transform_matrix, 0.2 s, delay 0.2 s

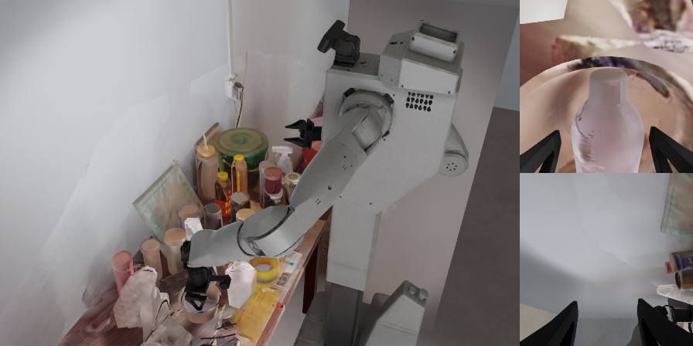R 317 -106 371, 82 56 13, 0 23 -97, 48. L 393 507 55, -5 -1 -100, -24 97 0, 71. Camera -231 1540 1373, 31 -77 -56, -93 -37 0
right matrix: 0.575 0.002 0.818 0.317 -0.797 0.227 0.560 -0.106 -0.185 -0.974 0.132 0.371; gripper: 0.048
left matrix: -0.970 -0.240 -0.048 0.393 -0.240 0.971 -0.007 0.507 0.049 0.004 -0.999 0.055; gripper: 0.071

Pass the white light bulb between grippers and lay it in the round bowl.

left matrix: -0.967 -0.248 -0.053 0.388 -0.248 0.969 -0.007 0.511 0.054 0.006 -0.999 0.120
